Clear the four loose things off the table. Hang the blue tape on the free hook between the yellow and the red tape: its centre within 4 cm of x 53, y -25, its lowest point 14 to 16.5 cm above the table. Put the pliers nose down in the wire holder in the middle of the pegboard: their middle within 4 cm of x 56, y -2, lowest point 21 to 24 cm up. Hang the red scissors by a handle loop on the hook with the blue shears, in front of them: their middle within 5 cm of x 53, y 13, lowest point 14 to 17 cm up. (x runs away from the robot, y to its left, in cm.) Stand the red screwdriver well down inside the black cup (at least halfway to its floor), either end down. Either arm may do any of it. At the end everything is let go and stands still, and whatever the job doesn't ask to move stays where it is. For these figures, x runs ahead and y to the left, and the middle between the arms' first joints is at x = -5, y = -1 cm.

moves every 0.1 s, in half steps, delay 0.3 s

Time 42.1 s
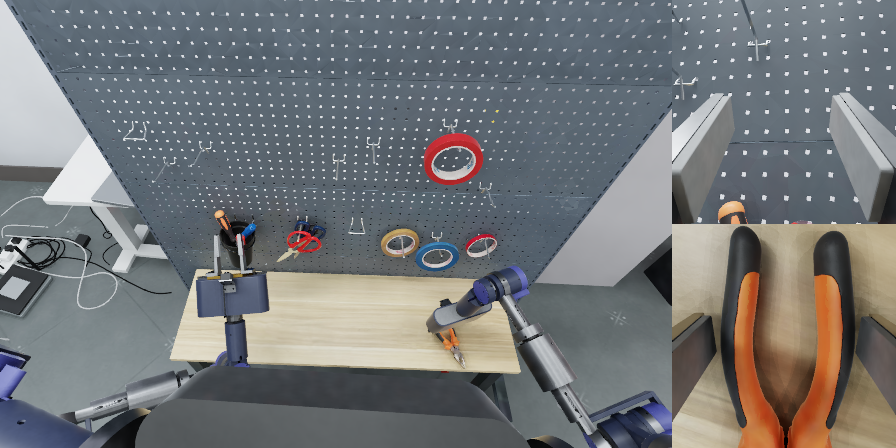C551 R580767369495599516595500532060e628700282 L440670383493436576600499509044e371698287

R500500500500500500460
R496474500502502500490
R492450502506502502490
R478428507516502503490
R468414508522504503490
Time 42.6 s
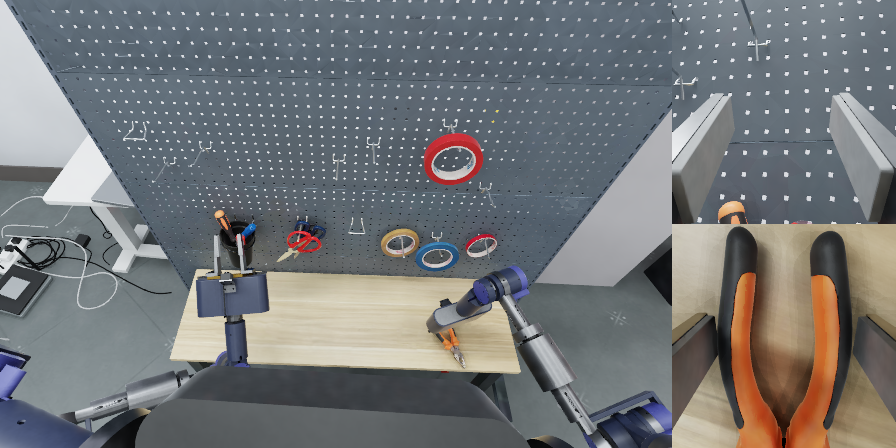C551 R580766369495599516595500532059e628700282 L440670383493436576600499509044e371698287

R459424510528504502490
R453436515534506504490
R449440513534506506490
R449438513534506504490
R451438513534506504490
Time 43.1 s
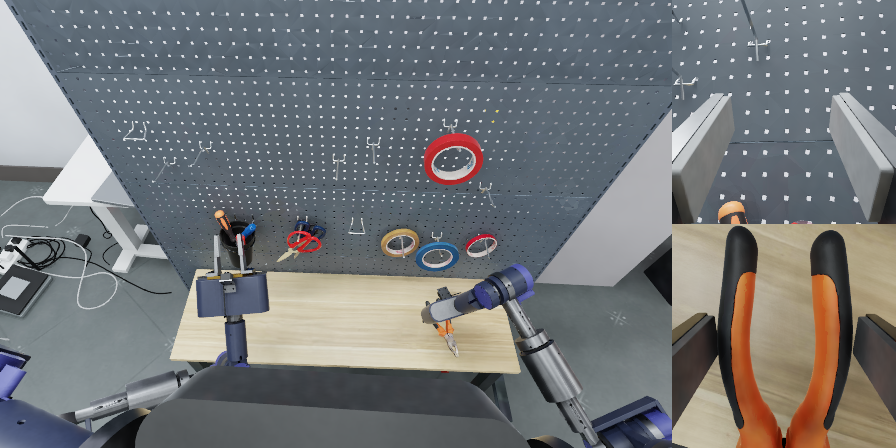C551 R572747373493593536596496528059e627701278 L440670383493436576600499509044e371698287

R449438513534504506490
R449438513534504504490
R449438515534506504490
R449436517534506504490
R449434517534504504490
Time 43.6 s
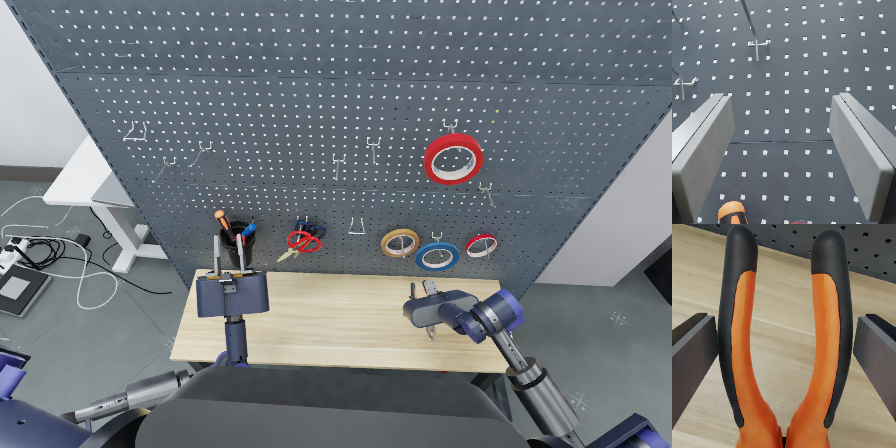C551 R560731376492578562597493521059e623703270 L440670383493436576600499509044e371698287

R449434519534504504490
R451434521534506504490
R449432523534506506490
R449432523534506504490
R449430525534506504490e450498495
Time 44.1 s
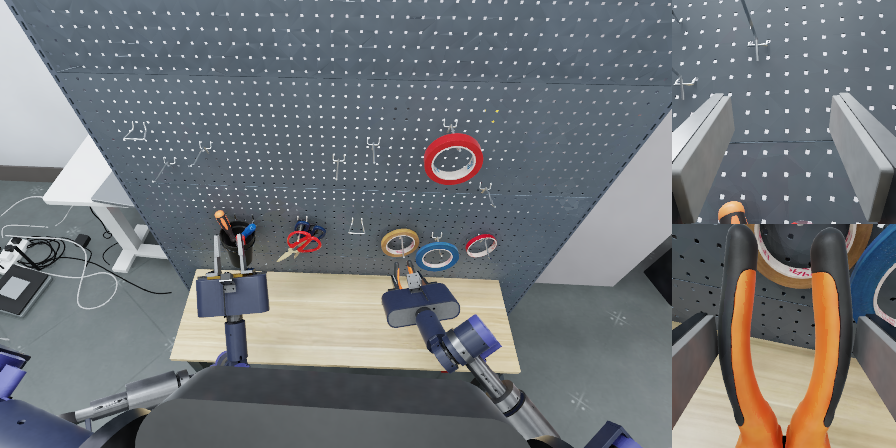C551 R545712382494550586599491512059e614704264 L440670383493436576600499509044e371698287

R449430525534506504490e450498503
R450430527534506504490
R450428529534504504490
R450426529534504504490
R450426531534506504490
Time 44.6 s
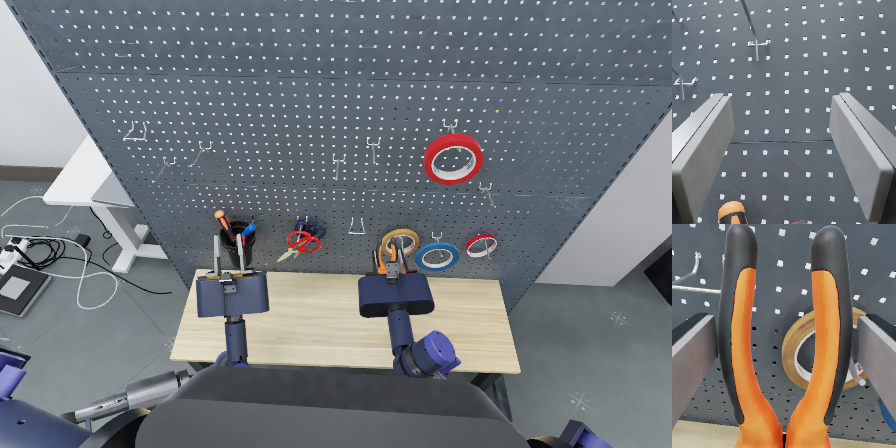C551 R532694389499519598600494502059e602703264 L440670383493436576600499509044e371698287

R452428529534506502490
R453430527532506502490
R465446520524504503490e476482568
R475460516518504501490e487484559
R488478509510502499490
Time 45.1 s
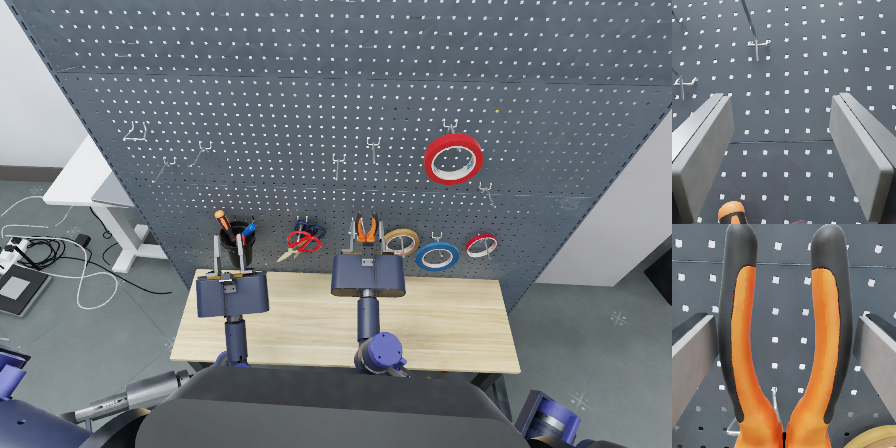C551 R519675397504487599600498496059e592701276 L440670383493436576600499509044e371698287

R498492502
hold
hold
hold
R503500510502500500490
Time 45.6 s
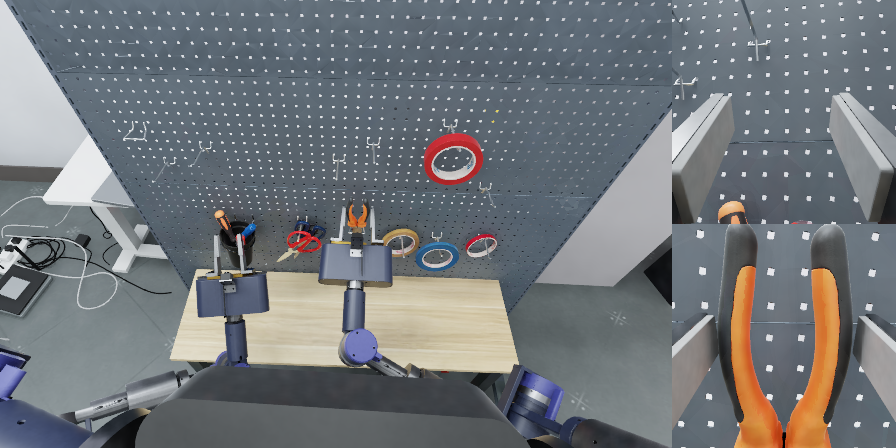C551 R515669400506477597600499494059e588698286 L440670383493436576600499509044e371698287

R503498522504500500490
R502496526504500500490
R501496524504500500490
R503502522506500500490e508492534
R503508520506500500490e510490535
R501516512506500500490
R500522504
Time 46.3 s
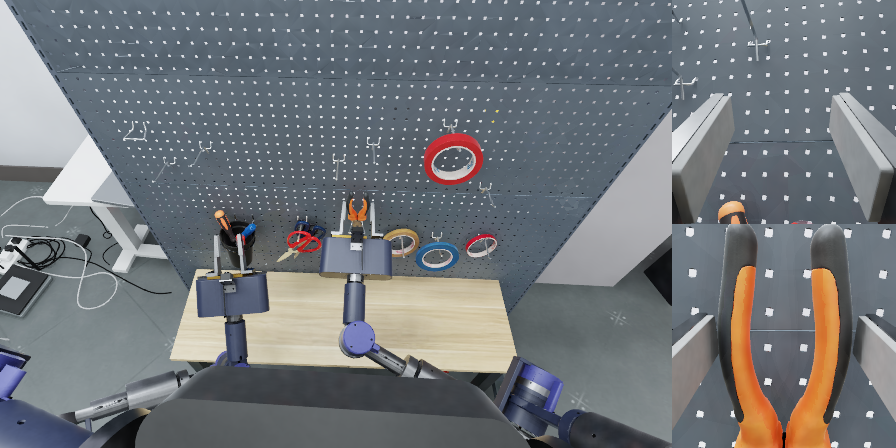C551 R515668405506473596600500494059e588697290 L440670383493436576600499509044e371698287

R500524502504500500490
R500522502506500500490
R500522500
R500522500504500500490
R500520500
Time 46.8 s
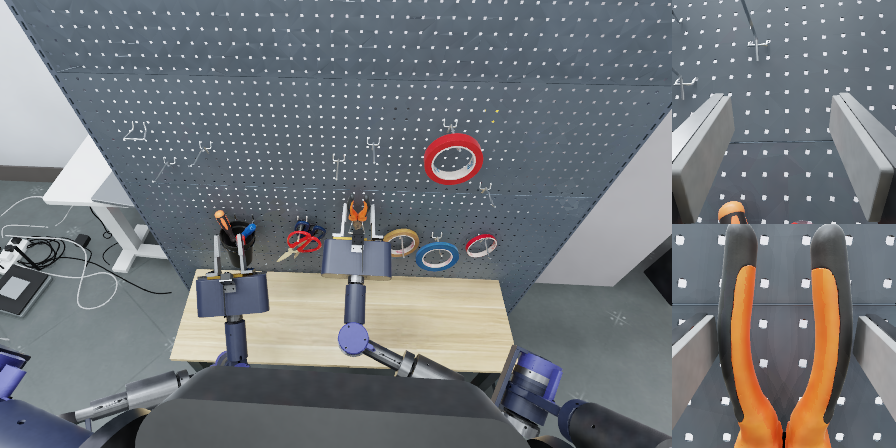C551 R516674408506469595600500494059e589696294 L440670383493436576600499509044e371698287

R500520502504500498490
R500518502
R500518502504502500490
R500518500
R500516500504500500490
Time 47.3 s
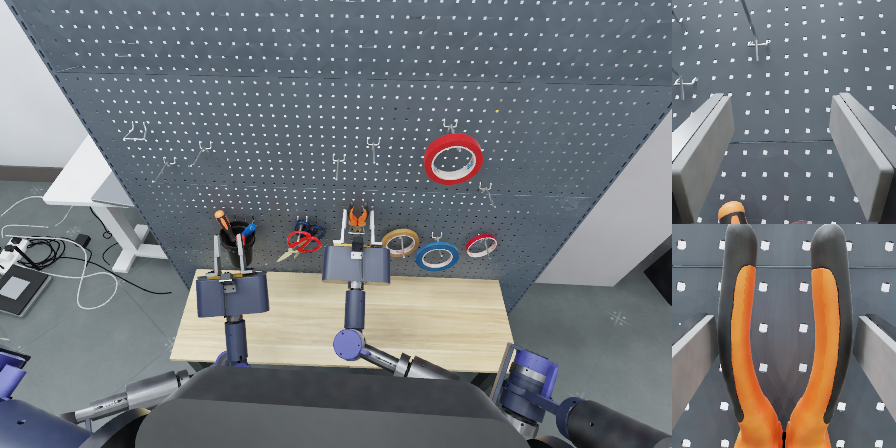C551 R516680408505466594600500494059e589695295 L440670383493436576600499509044e371698287

R500516502
R500518502504500500490
R500510500502500500518
R500502500500500498518e493502488
R500500500500500500511e495502488
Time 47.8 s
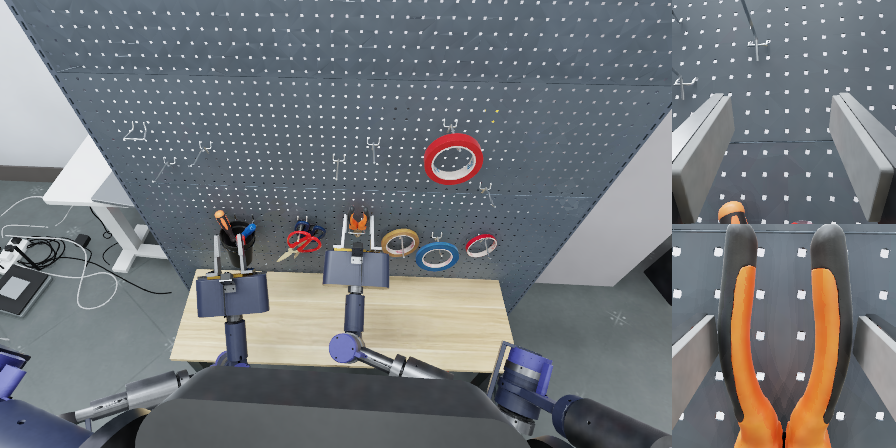C551 R516685408506463593600500494059e587695296 L440670383493436576600499509044e371698287

hold
hold
hold
R499486478
R497472456
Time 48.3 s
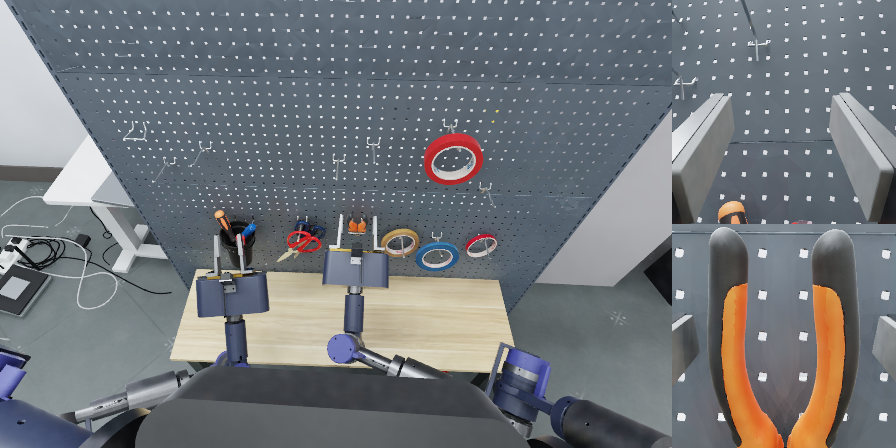C551 R516685408506461592600500494077e586695294 L440670383493436576600499509044e371698287

R499472450488500501500
R499470448476500501500
R500480460470500504500
R500488470466500504500
R500490474466500504500
R498488474466500504500e480500471
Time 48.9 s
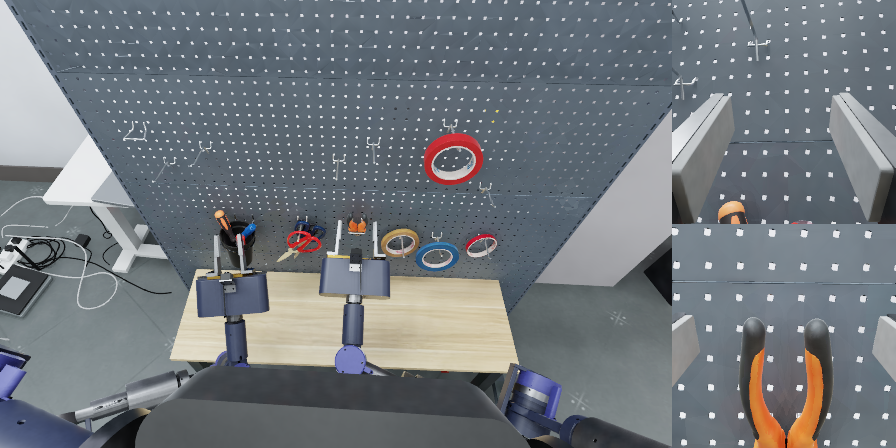C551 R515677397506472596600499493077e589699285 L440670383493436576600499509044e371698287

R499490478472500504500e486496493
R499492486480500503500
R500496494490500503500
hold
hold
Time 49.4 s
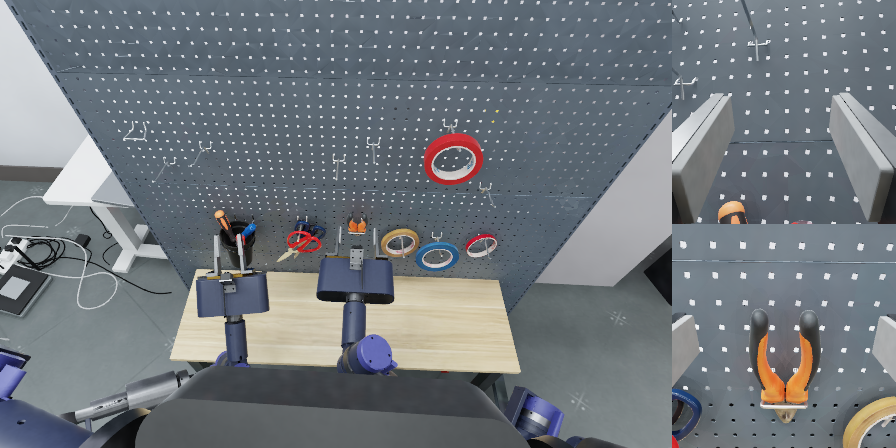C551 R514675391506500600600499494077e585700276 L440670383493436576600499509044e371698287

hold
hold
hold
hold
hold
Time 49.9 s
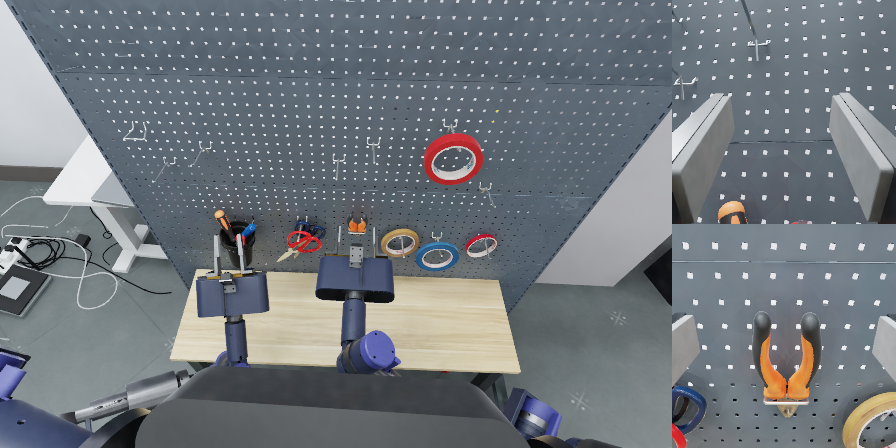C551 R514674390506504600600500494077e583699275 L440670383493436576600499509044e371698287

hold
hold
hold
hold
hold
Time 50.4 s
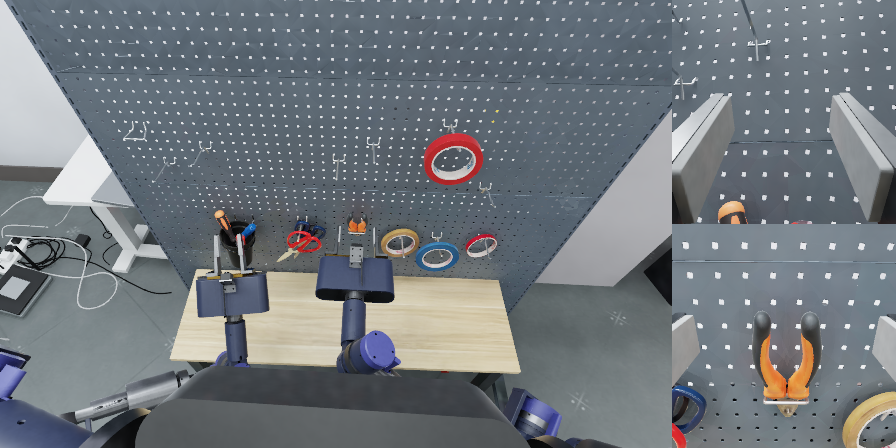C551 R514674390506504600600500494077e583699275 L440670383493436576600499509044e371698287

hold
hold
hold
hold
hold
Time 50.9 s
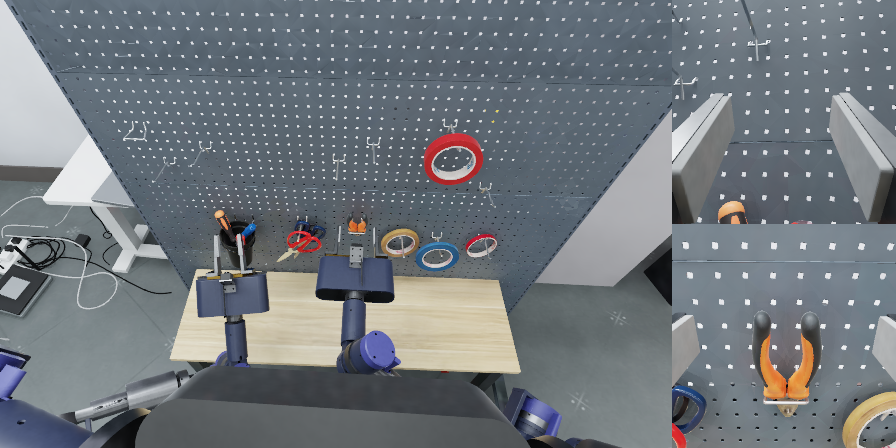C551 R514674390506504600600500494077e583699275 L440670383493436576600499509044e371698287

done
